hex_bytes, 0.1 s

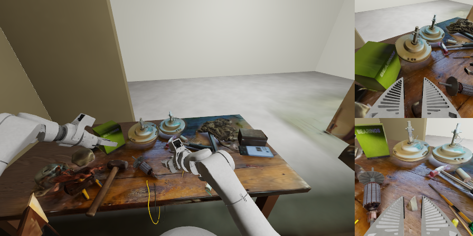R -74 561 541, -44 62 65, 83 0 56, 42. L -361 464 579, 34 71 62, 88 0 -48, 47. Base. Camera 595, -2 49 87, 100 4 0

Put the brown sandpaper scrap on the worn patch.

7E97FA83C7F27DE80EA288008008008008008009AE800800800
